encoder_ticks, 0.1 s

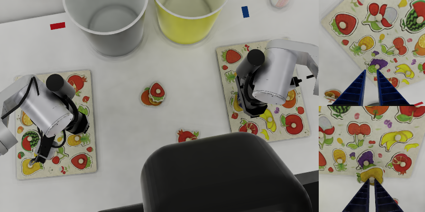R joints -51 -68 65 -115 -65 69 59, 294 -232 65, 3 -2 -100, -100 -3 -2, 12. L joints -47 62 -58 -109 64 74 -110, 331 220 64, 1 -1 -100, 60 80 0, 25. Camera 104 31 1112, 21 -4 -98, -20 -98 0
1472,1269,2791,740,1307,2833,2722,12,1515,2757,1392,812,2772,2891,796,25

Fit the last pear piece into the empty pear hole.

1456,1252,2791,813,1259,2806,2547,0,1515,2765,1391,802,2780,2892,816,25
